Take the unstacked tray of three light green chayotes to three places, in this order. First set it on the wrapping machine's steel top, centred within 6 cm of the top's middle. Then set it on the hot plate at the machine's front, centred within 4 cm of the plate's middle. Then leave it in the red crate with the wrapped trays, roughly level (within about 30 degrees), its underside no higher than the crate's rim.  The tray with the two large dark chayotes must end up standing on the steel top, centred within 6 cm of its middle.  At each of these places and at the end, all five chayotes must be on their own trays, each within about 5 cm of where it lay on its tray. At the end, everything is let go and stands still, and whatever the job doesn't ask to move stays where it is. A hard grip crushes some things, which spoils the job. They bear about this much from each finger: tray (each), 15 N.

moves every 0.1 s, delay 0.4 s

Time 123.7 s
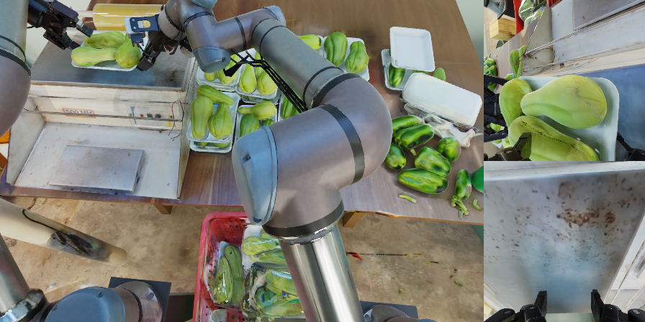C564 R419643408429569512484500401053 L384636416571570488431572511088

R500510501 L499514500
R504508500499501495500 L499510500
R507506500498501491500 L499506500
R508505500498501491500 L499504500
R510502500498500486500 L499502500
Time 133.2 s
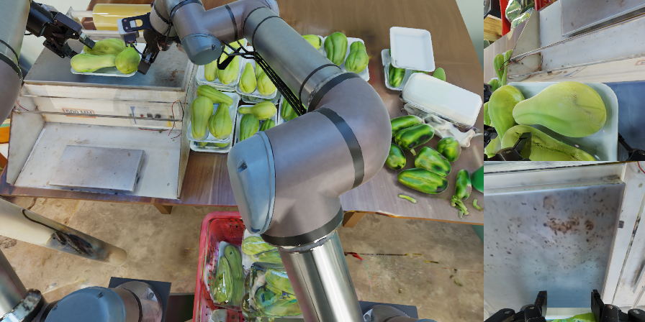C564 R421641404438578510482499402053 L383639410564576488425565512088

R494490483501500505500 L495488482
R493490481501500504500 L495487481
R493490480501500504500 L495487480
R493490480501500503500 L495486480500500499500
R493489480 L496485480500500498500
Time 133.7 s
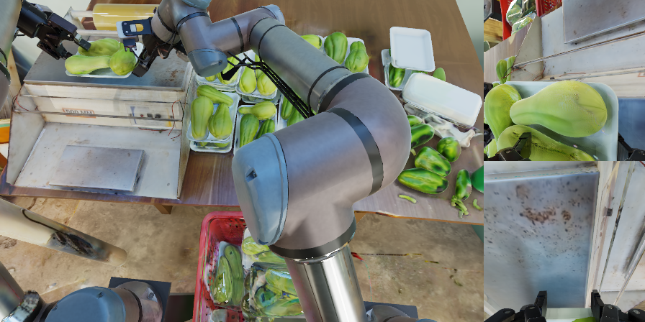C564 R419638399431571512483499402053 L383636405564576488425565512088

R493489480 L496485481500500497500
R494490481 L496485482500500497500
R494491482 L496486483500500497500
R495492483 L496487484500500497500
R495492485 L496489486500500497500
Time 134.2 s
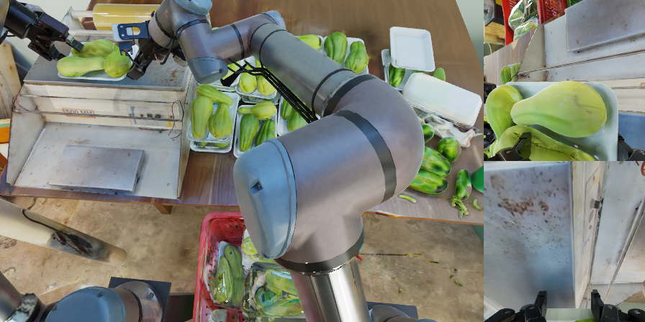C564 R418635393429569512482500402053 L381631399564576488425565512088

R494486478 L495480478499500495500
R493479470500500499500 L494471471498500492500
R494481473 L494474474498500493500
R495486479 L496480481499500495500
R497492487 L497487489500500497500
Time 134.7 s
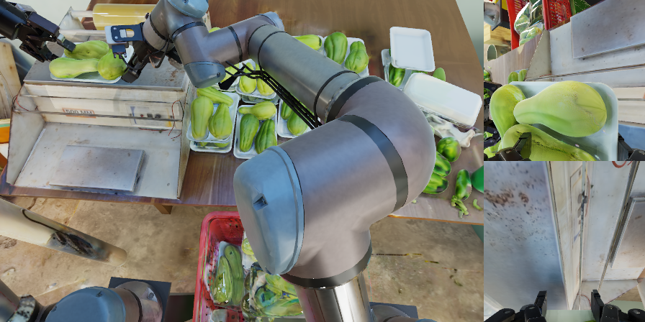C564 R416632388428569512482500402053 L380627394567574488427568512088

R499497493 L498493495
R499499496 L498496498
R500500497 L498498499
L499499499
L499499500
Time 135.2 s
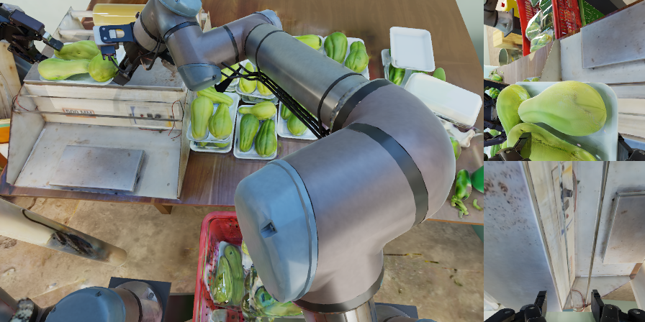C564 R415628382429569513482500402053 L379621388571570487431572511088

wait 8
R499502496 L499503494
R497505491500499500500 L497506489
R496508486 L496508484500499500500
R495509483 L496509480
R495510481 L495509479
R495510482500498500500 L496509480
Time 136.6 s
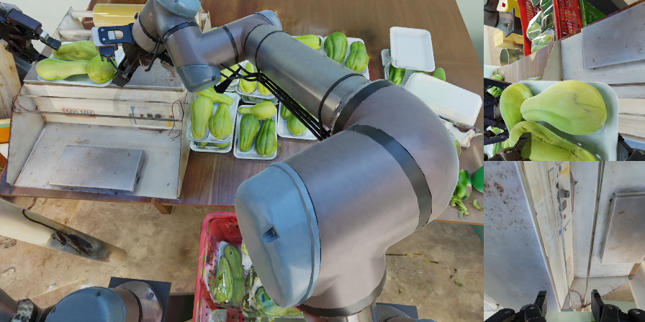C564 R415628381429569512483500402053 L379621388571569487432572512088

R495510482 L496509479500499500500
R495510481 L496509479
R495509481 L495510478500498500500
R495509480 L495510478
R495510480500498500500 L495510478
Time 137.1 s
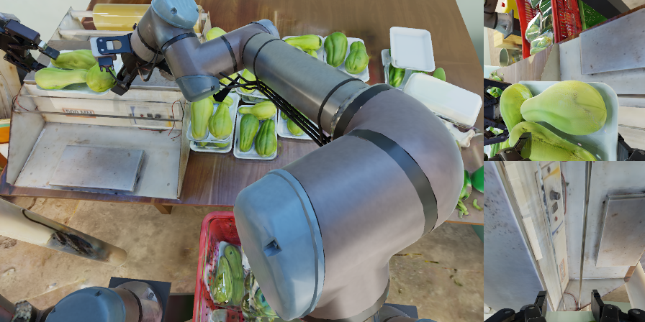C564 R413631376429570511484499401053 L377624382571569488432572511088

R495510480 L495510477
R495510480 L495510477500498500500
R495509481 L496509479
R495509481 L496509479
R495509481500499500500 L496509479
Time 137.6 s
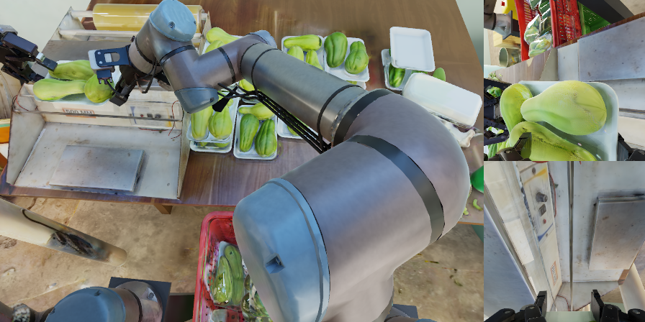C564 R412634370429570510485499401053 L376627376571569489432572510088

R495509481 L496510478
R495510480500498500500 L496510478500499500500
R495510480 L495510477
R495510480 L495510477
R495510480 L495510477500498500500
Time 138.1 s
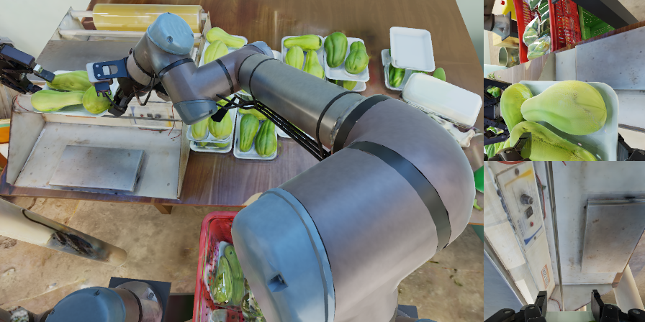C564 R411637365429570509486499401053 L375630370572569490431572509088

R495509481501499500500 L496510479
R495510481 L496510479
R495510481501498500500 L496511480
R495511481 L496512479
R495512481 L496512479500499500500
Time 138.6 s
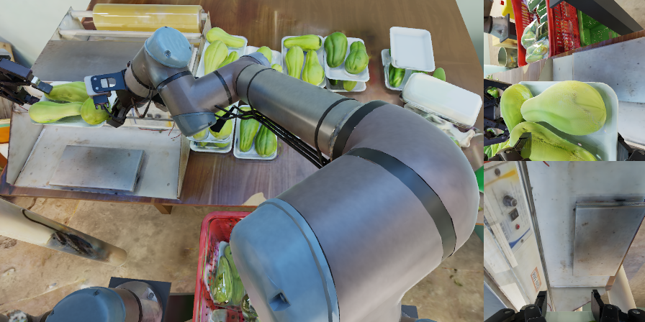C564 R409640358429570508488499401053 L373633362572569491431572508088

R495512481 L496512479
R495512481 L496512479
R495512481500499500500 L496513479500498500500
R495511482 L496512480
R495513484 L496514481
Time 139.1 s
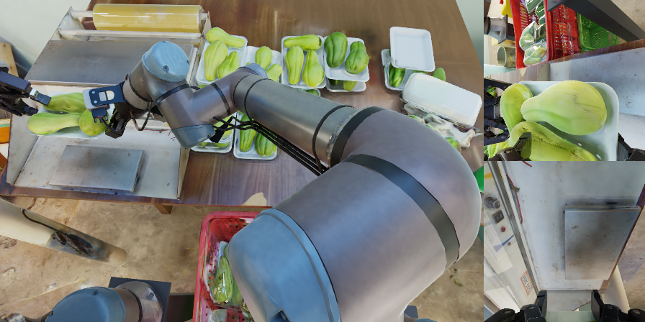C564 R408643352429570508489500401053 L372636356572569492431572507088

R495515485 L496515483
R496517486500499501500 L497517484
R496520486 L497518484
R496522486 L497519484
R496522486 L497520485
